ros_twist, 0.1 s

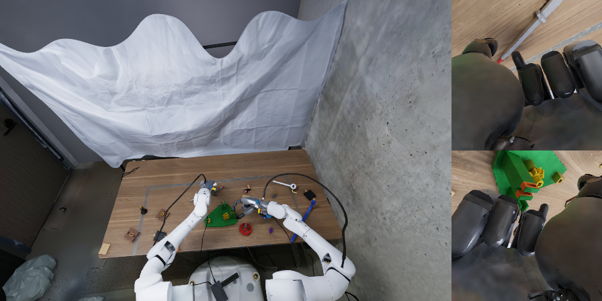R 446 -97 145, -34 55 -77, -94 -23 25, 51, tips -75 -136 221, -75 -199 222, -31 -144 124, -10 -148 122, 4 -150 111. L 637 36 79, 1 -10 -100, 95 32 -2, 25, tips -50 143 225, -48 177 225, -23 143 133, -4 147 129, 11 154 117. Camera -90 -40 1311, 67 -1 -75, -6 -100 -3

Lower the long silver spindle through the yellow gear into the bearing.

right_twist: {linear: {x: 0.000, y: 0.000, z: 0.000}, angular: {x: 0.00, y: 0.00, z: 0.00}}
right_gripper: {position: 0.051}
right_thumb: {thumb_x: 0.000, thumb_y: 0.000, thumb_z: 0.000}
right_index: {index_x: 0.000, index_y: 0.000, index_z: 0.000}
right_middle: {middle_x: 0.000, middle_y: 0.000, middle_z: 0.000}
right_ring: {ring_x: 0.000, ring_y: 0.000, ring_z: 0.000}
right_little: {little_x: 0.000, little_y: 0.000, little_z: 0.000}
left_twist: {linear: {x: 0.051, y: 0.035, z: -0.033}, angular: {x: 0.12, y: -0.03, z: 0.06}}
left_gripper: {position: 0.028}
left_thumb: {thumb_x: 0.000, thumb_y: 0.000, thumb_z: 0.000}
left_index: {index_x: 0.000, index_y: 0.000, index_z: 0.000}
left_middle: {middle_x: 0.000, middle_y: 0.000, middle_z: 0.000}
left_ring: {ring_x: 0.000, ring_y: 0.000, ring_z: 0.000}
left_little: {little_x: 0.000, little_y: 0.000, little_z: 0.000}
